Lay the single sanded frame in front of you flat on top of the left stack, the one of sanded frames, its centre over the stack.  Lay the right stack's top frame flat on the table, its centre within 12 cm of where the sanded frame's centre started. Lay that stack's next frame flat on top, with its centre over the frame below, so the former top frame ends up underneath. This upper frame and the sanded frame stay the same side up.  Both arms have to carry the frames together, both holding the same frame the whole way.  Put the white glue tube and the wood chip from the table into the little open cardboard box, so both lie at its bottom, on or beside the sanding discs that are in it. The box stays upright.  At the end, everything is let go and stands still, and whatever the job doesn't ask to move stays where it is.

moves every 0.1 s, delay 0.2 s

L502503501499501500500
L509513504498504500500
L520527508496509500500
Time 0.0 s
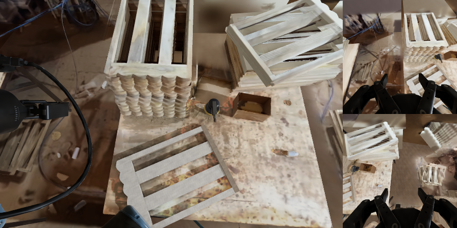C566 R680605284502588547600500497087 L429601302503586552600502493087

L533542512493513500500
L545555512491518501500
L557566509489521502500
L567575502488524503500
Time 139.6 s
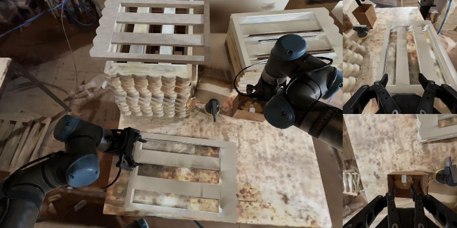C566 R588680341512599497403512522053 L472689291558581493488500401087

R500495500500500500516
hold
hold
hold
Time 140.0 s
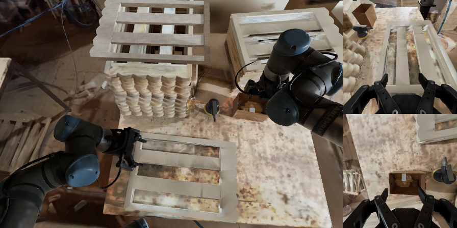C566 R588676341512599498403512522087 L472689291558581493488500401087

hold
hold
hold
hold
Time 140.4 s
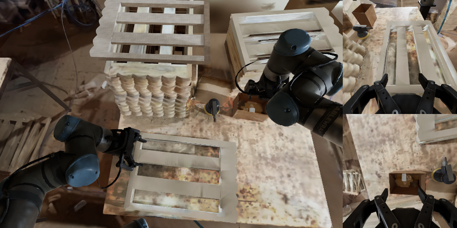C566 R588676341512599497403512522087 L472689291558581493488500401087

hold
hold
hold
hold
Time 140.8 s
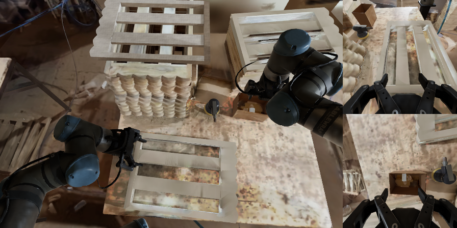C566 R588676341512599497403512522087 L472689291558581493488500401087

hold
hold
hold
hold
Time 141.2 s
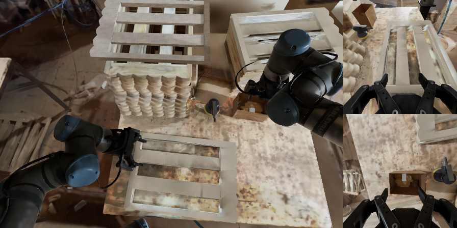C566 R588676341512599497403512522087 L472689291558581493488500401087

done
